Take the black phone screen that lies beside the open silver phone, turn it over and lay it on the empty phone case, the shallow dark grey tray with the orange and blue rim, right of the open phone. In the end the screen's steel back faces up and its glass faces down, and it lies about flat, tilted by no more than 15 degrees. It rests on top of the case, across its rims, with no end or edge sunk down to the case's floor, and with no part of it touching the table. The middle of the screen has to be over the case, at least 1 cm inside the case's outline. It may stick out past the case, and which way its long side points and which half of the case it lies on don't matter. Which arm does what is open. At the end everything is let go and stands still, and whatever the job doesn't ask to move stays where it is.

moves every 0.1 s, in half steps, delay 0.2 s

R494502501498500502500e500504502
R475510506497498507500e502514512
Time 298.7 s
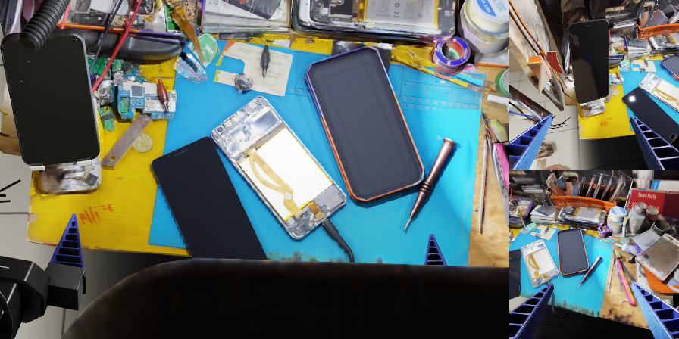C577 R555695280488559580599501515104e572630164 L447695285513558581598502482103e431633166

R447520513494498515500e504530524
R419530516489496520500e506542537
R396532518486492525500e506552550
R375532517484488527500e506558562
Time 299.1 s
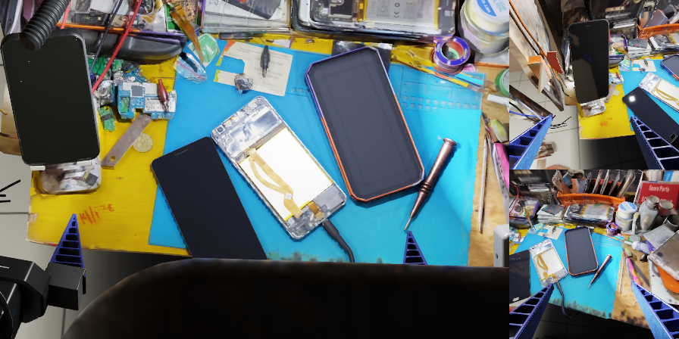C577 R546699282481562576598511515104e573635169 L447695285513558581598502482103e431633166

R362532511480486526500e505562574
R352530503477482520500e503562587
R353526493476478514500e502558597
R361524481475474508500e500552606
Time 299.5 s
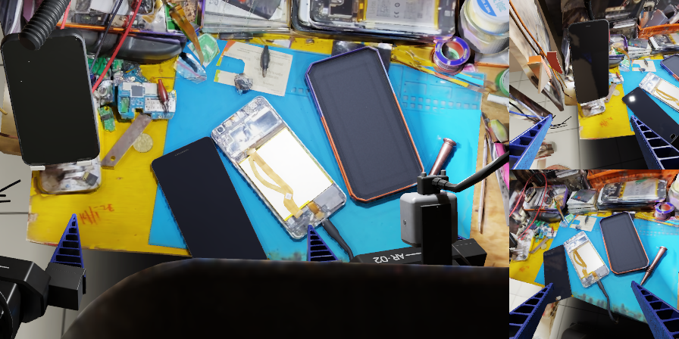C577 R519705284463567564593531521104e574647184 L447695285513558581598502482103e431633166

R378524474478474500500e496542610
R399526468480476491500e493534613
R426528468485476482500e491524613
R453528474490478475500e489514612
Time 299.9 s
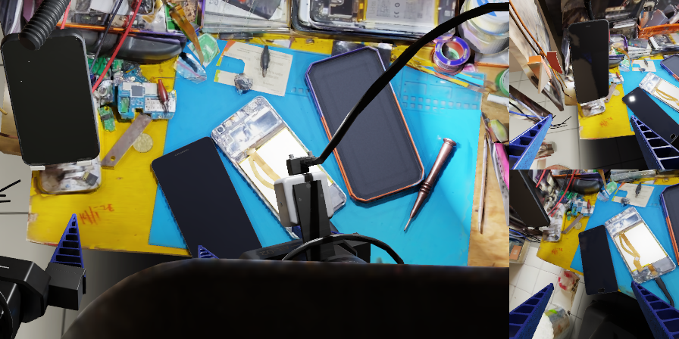C577 R495711278454577544588536530104e573656205 L447695285513558581598502482103e431633166

R477526484493484473500e486506606
R497524494499488470500e484498596
R513520506505490469500e484492586
R523514514507492470500e486490573
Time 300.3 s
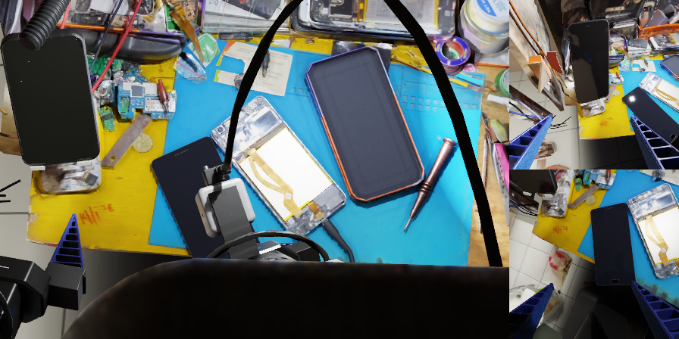C577 R489717274465587534590521538104e571658226 L447695285513558581598502482103e431633166

R525508518508496474500e488488559
R519504517507498483500e489490544
R510502512504498489500e494494525
R505502507e498498511
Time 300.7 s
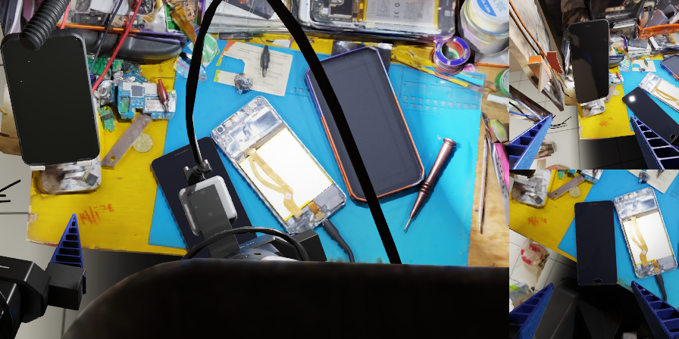C577 R493719277480590538591503541104e568656238 L447695285513558581598502482103e431633166

hold
hold
hold
hold
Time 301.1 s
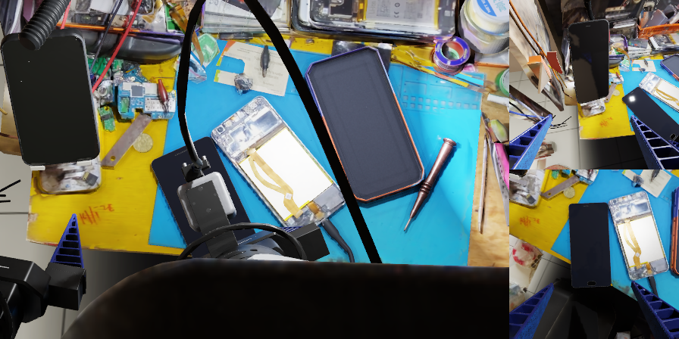C577 R494719278482591538591500541104e567655240 L447695285513558581598502482103e431633166

R492520512500498500485
R486540523502498502485
R495530517502500500491
R496526515
R489526518
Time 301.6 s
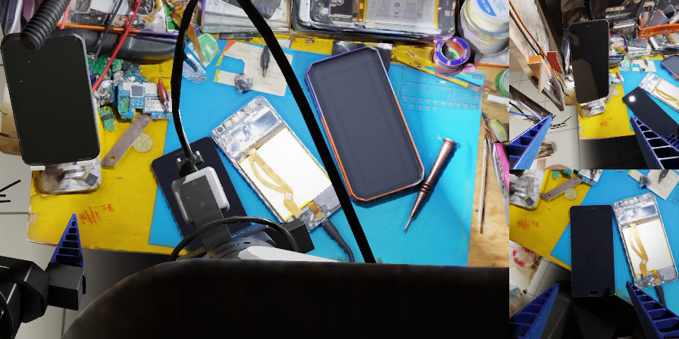C577 R493724281482590539591501542090e566655241 L447695285513558581598502482103e431633166

R491530518500498498500e490494522
R496516513e495492521
R499514508
R499518504
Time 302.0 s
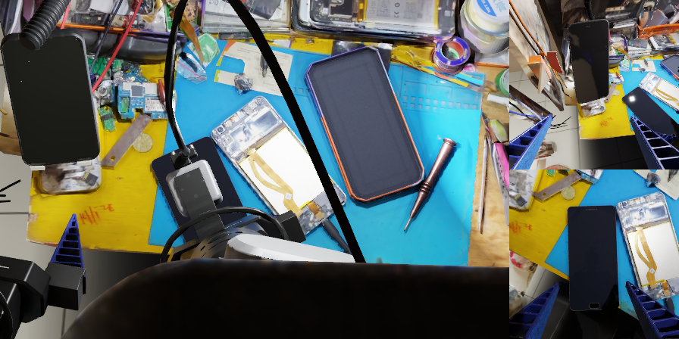C577 R491729284482590538590500543090e564655243 L447695285513558581598502482103e431633166

R499518504
R499514504
R499512504
R498510502e500494514
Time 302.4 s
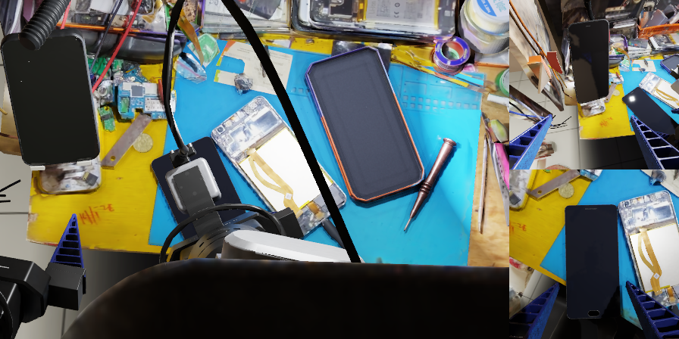C577 R490732284481590538590500543090e563655245 L447695285513558581598502482103e431633166

R498510502e501494516
R503510504
R507510503
R504504501500500500473
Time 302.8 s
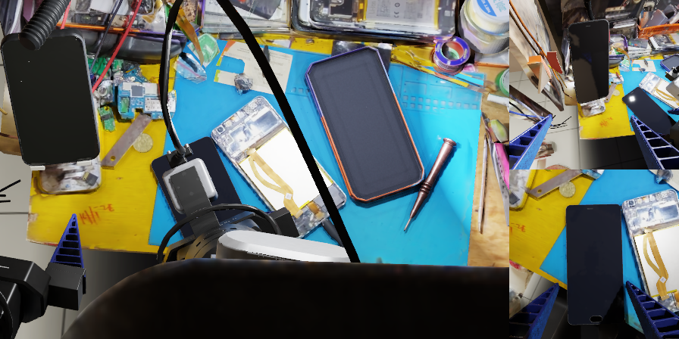C577 R490734285481590538590500543090e562654246 L447695285513558581598502482103e431633166

R502502502500500500473
R502502500500500500485
R502500500500500500487
R502500500500500500487
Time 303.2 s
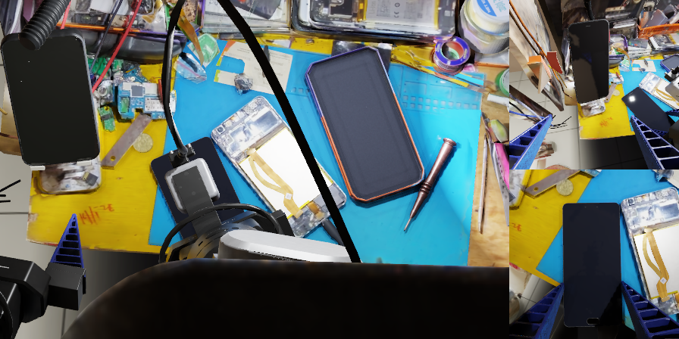C577 R490735285481590538590500543076e563654246 L447695285513558581598502482103e430633166

R502502500500500500487
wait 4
R502484500501502508490 L514490500499502492493
R502470500501506516490 L526480498497504484493
R500444502501508528490 L547464500494508475495
R501428504502510536490 L559456500493510469500
R509424505502510538490 L561452504494510466500
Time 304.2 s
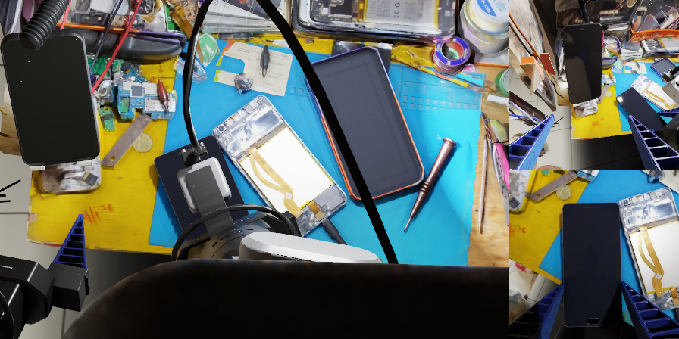C577 R491729285473588539591510540076e571653244 L453692284522559578597490480097e426632167

R509424503503510540490 L561458502492510465500
R517428505502510538490 L561460504494510465500
R519430503502510538490 L560464504494512466500
R523430506502512538490 L558468504492512465500e449506543
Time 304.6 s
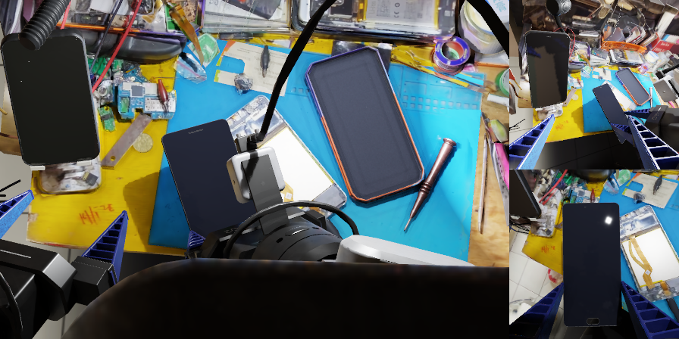C577 R494715285453577543587534534076e587649237 L467682284542554573590464475097e416632173

R525432504502512538490 L556472507492510465500
R530436507504510538490 L556476509492510467500
R531438505502510538490 L558478506492510465500
R534440506502512536490 L556480507492510465500
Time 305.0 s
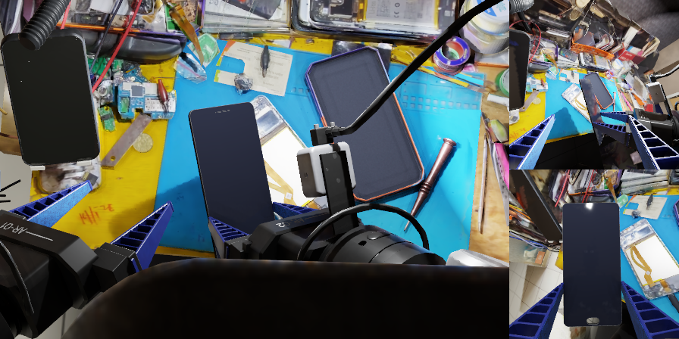C577 R500702286437560549577557529076e601641227 L479675285561545566575440471097e407634181

R532440507502512536490 L554484507492510467500
R532444507502510538490 L552486509492510467500
R534446506502510538490 L552488509490510465500
R536450506502512536490 L550492510490510465500e484518564
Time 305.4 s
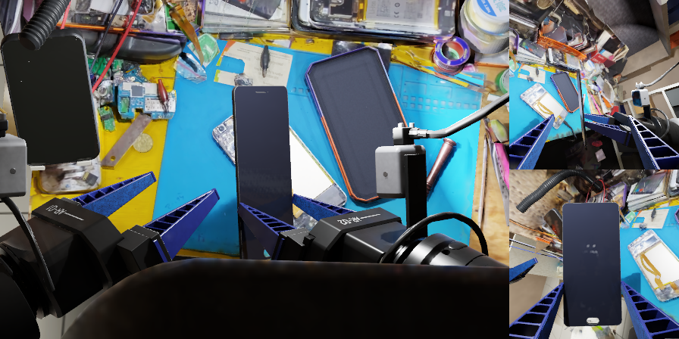C577 R506689287426540555560576524076e609634218 L491670287575530559554421471097e402637192

R532450507502512536490 L549492512492510465500e515536542
R530452507502512534490 L547496514490510467500
R528454507502512534490 L547492514490510465500
R523454506502512536490 L543492517492510465500
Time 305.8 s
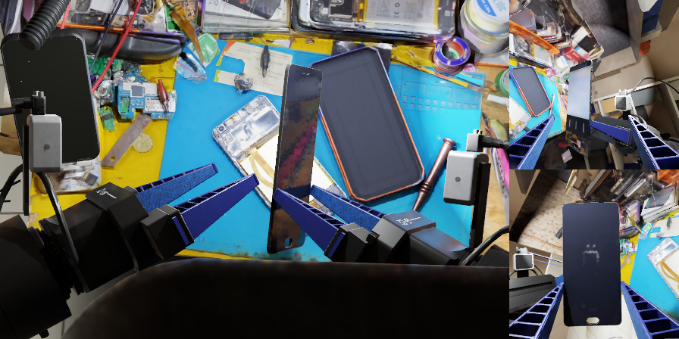C577 R513679287423519561539590522076e611631210 L501667289585512551529408473097e404643201

R519454507502512538490 L540494520492508465500
R513454506502510538490 L538496522490508465500
R509456505502510536490 L536496520490508465500
R502474502501506520490 L519500515495504481500
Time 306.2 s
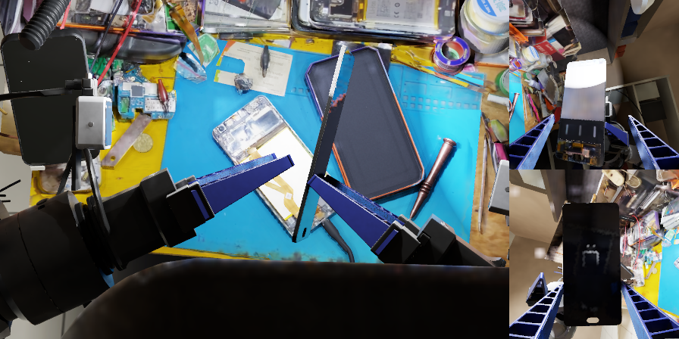C577 R517669288426497567515597521076e610631205 L510665291589492544502402478097e416653205

R500494500499502506490 L516502513
L520498513
L524496510
L519498507
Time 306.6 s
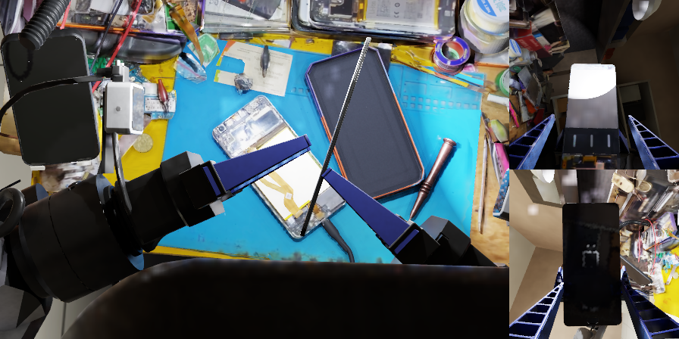C577 R517666288428490569507598521076e608633204 L514664294589485543493402480097e423656209

L515498506
L513498506
L513500506
L513500504
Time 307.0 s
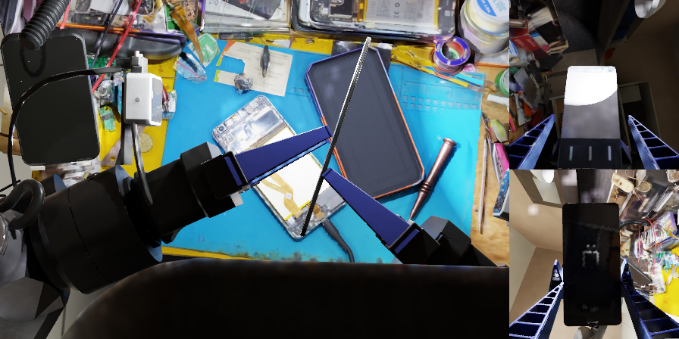C577 R517666288428490569507598521076e608633204 L517663296589485543493402480097e424657211

L511500504
L509500505
L506500501e494500511
Le491498508
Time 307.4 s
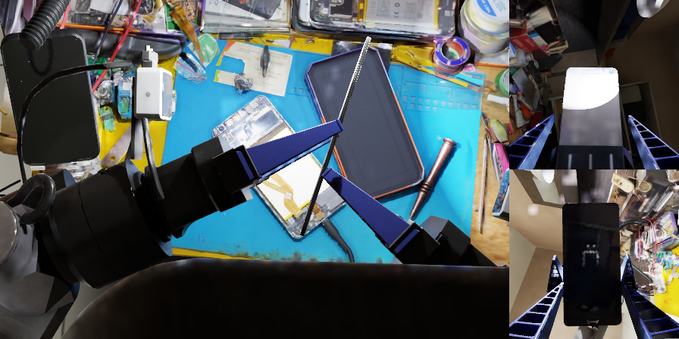C577 R517666288428490569506598521076e608633204 L519663297589485543493402480097e425657212

hold
hold
hold
hold
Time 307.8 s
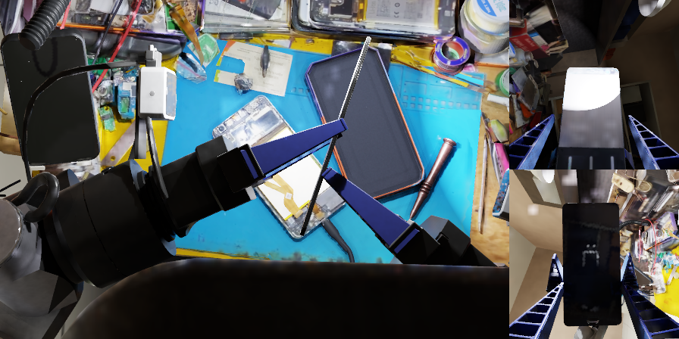C577 R517666288428490569506598521076e608633204 L520663297589485543493402480097e424657213

L500500500500500500465
L500500500500500500465
L500500500500500500478
L500500500500500500487
L500500500500500500487
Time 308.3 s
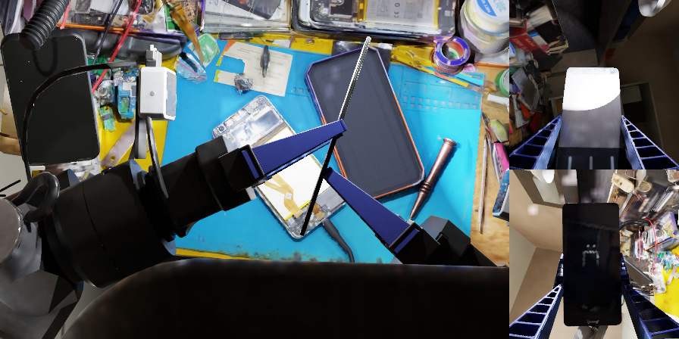C577 R517666288428490569506598521076e608633204 L520663297589485543493402480076e424657213

L500500500500500500487
R500498500502500500519
R500500500502500500519
R500500500500500500514
hold
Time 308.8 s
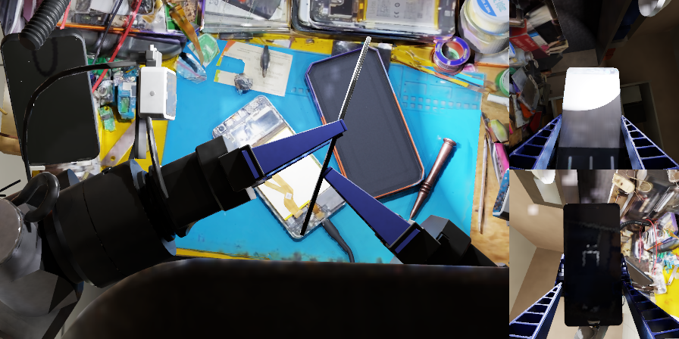C577 R517666288428490569506598521092e608633204 L520663297589485543493402480076e424657213

hold
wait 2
R521504480 L505510507505502505490
R544506458 L513520514508504513490
R554514448 L520534521514506522490
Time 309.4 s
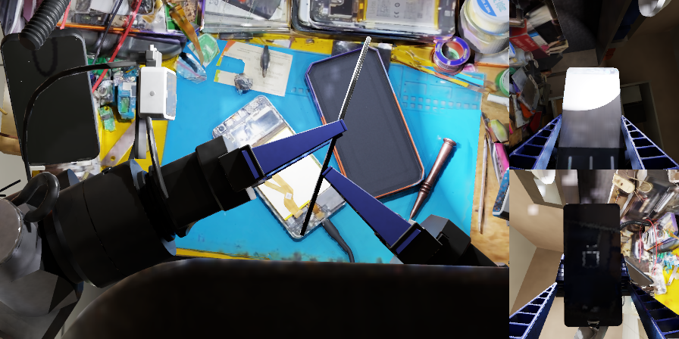C577 R518665287428489568505597522093e609632203 L520664297589486542494402479076e424657215

R554512450 L523542527517508526490
R541510465 L516532522511506518490
R537510467 L516536522514506522490
R540508461 L520548525517508530490
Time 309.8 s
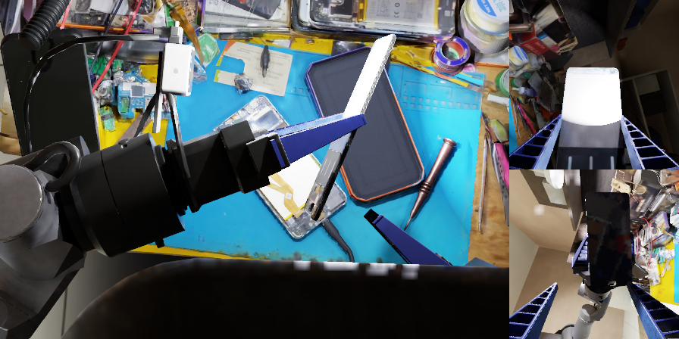C577 R529667277428489569505598521093e612624198 L525672302593497537510406468076e423657225

R535512468 L523550529520510531490
R525510478 L523550527520510531490
R512504490 L520552525520510533490
R505504495 L518552523520510531490
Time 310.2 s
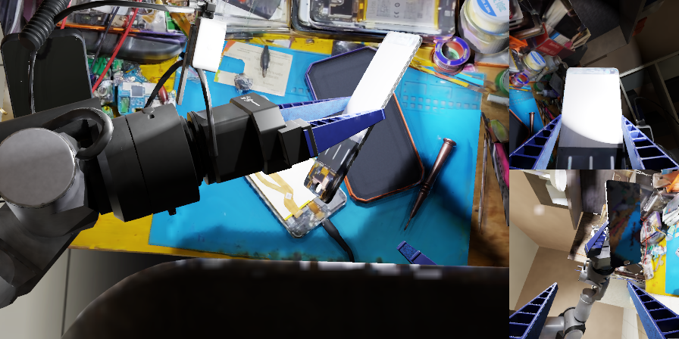C577 R535668272428489569505598521093e614621197 L529681306594511532525414456076e423656235

L518550521520510531490
L516552522520508531490
L516550520521510531490
L513552518520510533490
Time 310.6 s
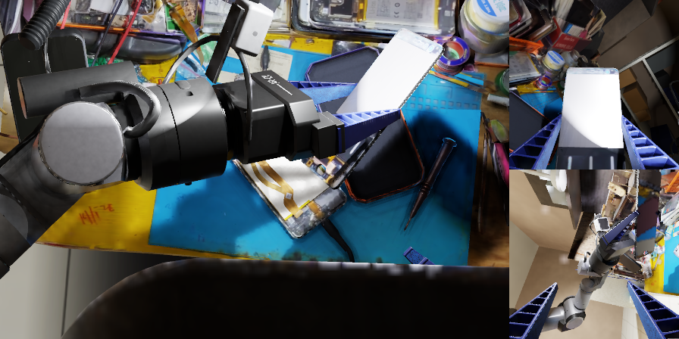C577 R535668271428490569506598521093e614621197 L533692311592528529540429442076e425653245

L513552516520508531490
L513550514520510531490e527492528
L512552510520510531490
L512548512520508531490
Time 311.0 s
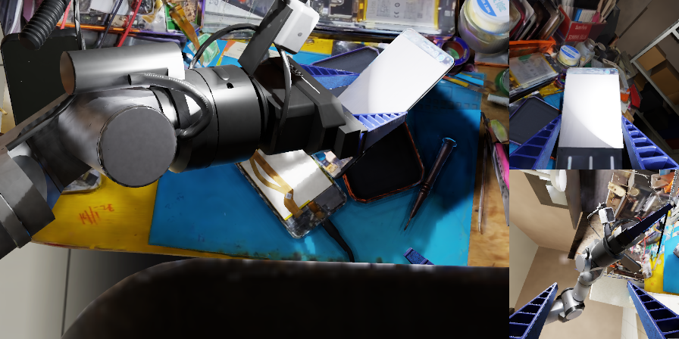C577 R535668271428490569506598521093e614621196 L535703314585545528550450430076e428650253

L508552509520508531490
L509550507520510531490
L505552505520510531490
L507550505519510529490
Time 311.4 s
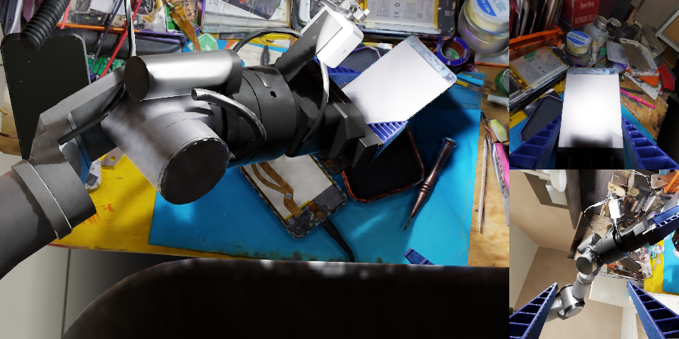C577 R535668271428490569506598521093e614621196 L536714316574560531554474420076e435650256

L502552502517508530490
L502546500515506528490
L502532500509504519490
L502524500503502508490e512492512
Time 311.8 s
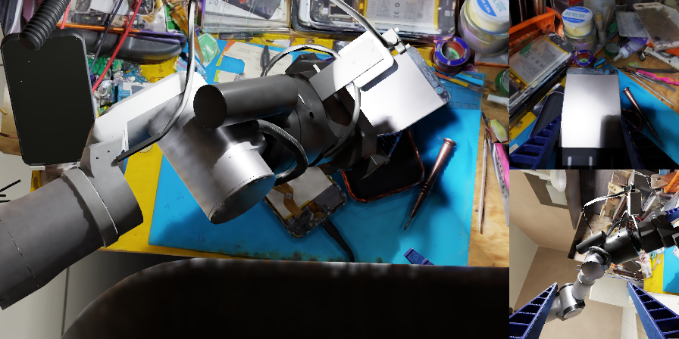C577 R535668271428490569506598521093e614621196 L537725317562570535552497415076e443650257

L498524500e505490515
L496524501
L498520500
L502514500
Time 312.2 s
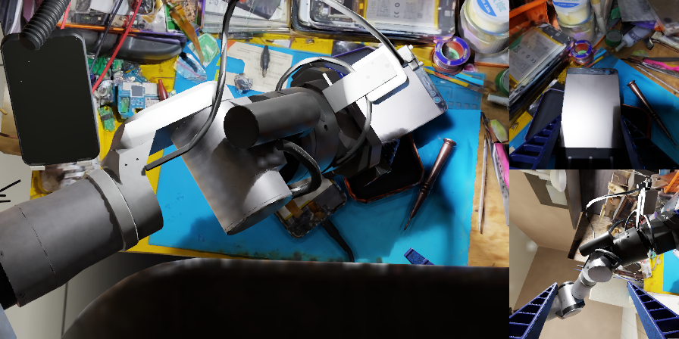C577 R535668271428490569506598521093e614621196 L537730317560571536551500414076e446650258

L502512500
L500512500
L502512500
L502512500e504492511
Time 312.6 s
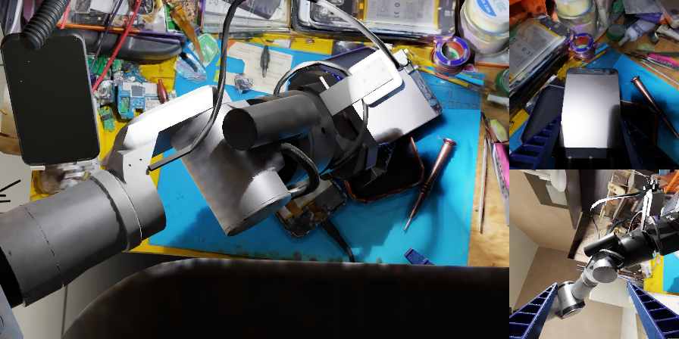C577 R535668271428490569506598521093e614621196 L537732317560571536551500414076e447649259

L502506500e500492512
L496502501
L498502500
L500500500
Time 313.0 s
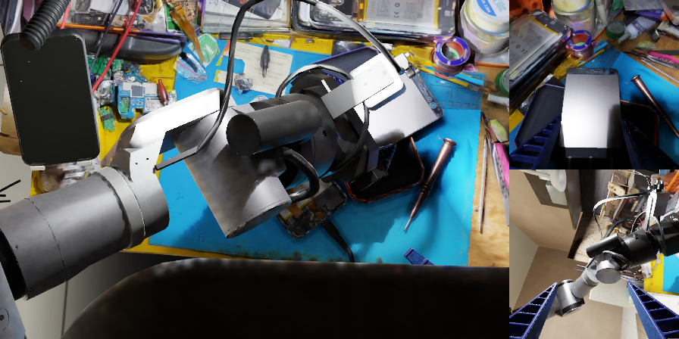C577 R535668271428490569506598521093e614621196 L537733317560571536551500414076e448649260

hold
hold
L500500500500500500517
L500500500500500500517
L500500500500500500513
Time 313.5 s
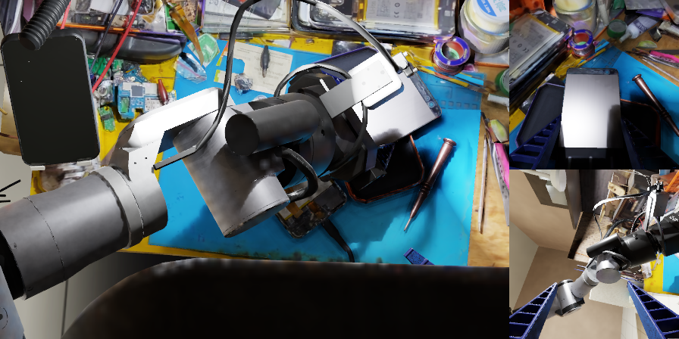C577 R535668271428490569506598521093e614621196 L537733317560571536551500414079e448649260

hold
hold
hold
hold
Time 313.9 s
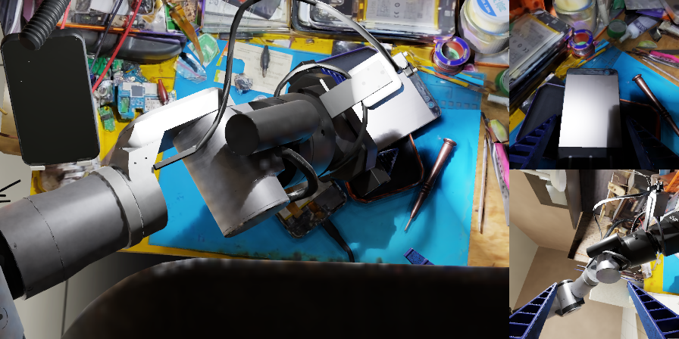C577 R535668271428490569506598521093e614621196 L537733317560572536551500414091e446649260

L500484498
L498468498
L487442494
L475426486
L459416474
L450414468
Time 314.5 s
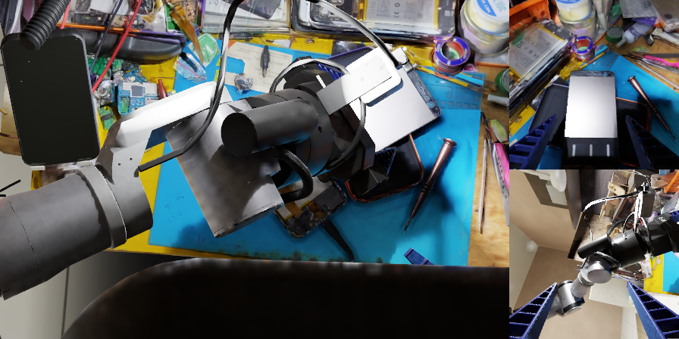C577 R535668271428490569506598521093e614621196 L533724315559572536552500414091e439649259

L468450479
L497480492
hold
hold
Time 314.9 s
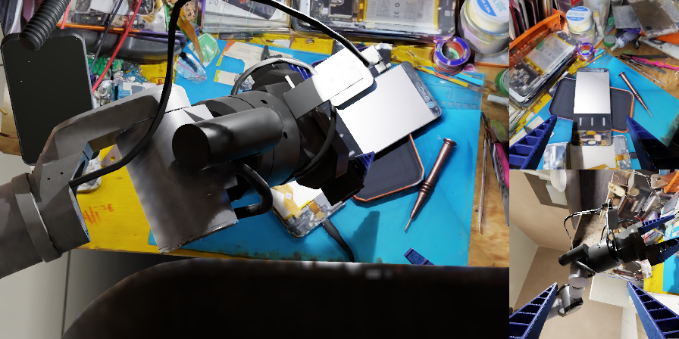C577 R535668271428490569506598521093e614621196 L527713311560571536551500414091e428648257

hold
hold
hold
hold
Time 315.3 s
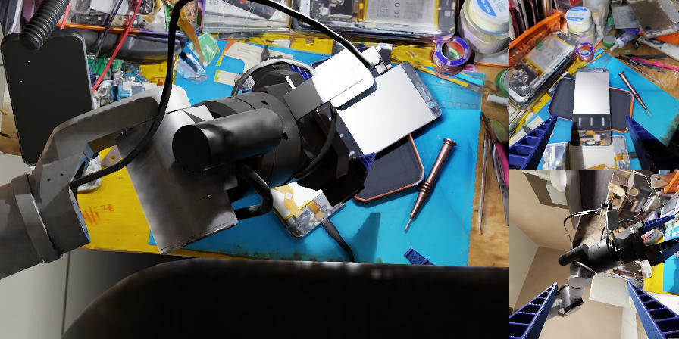C577 R535668271428490569506598521093e614621196 L527713311560571536551500414091e428648257

hold
hold
hold
hold
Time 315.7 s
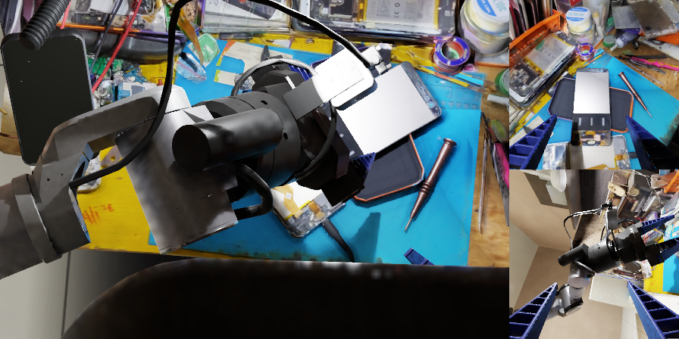C577 R535668271428490569506598521093e614621196 L527713311560571536551500414091e428648257

hold
hold
hold
hold
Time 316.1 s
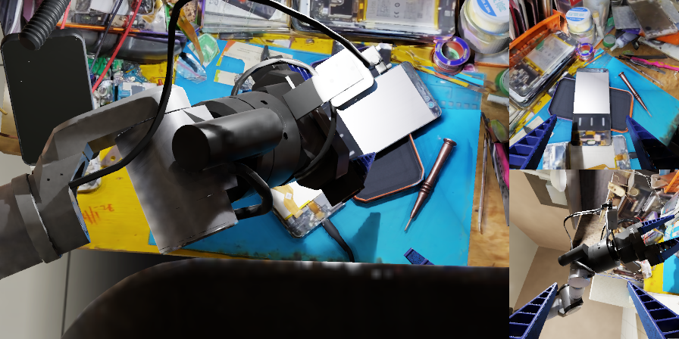C577 R535668271428490569506598521093e614621196 L527713311560571536551500414091e428648257

done
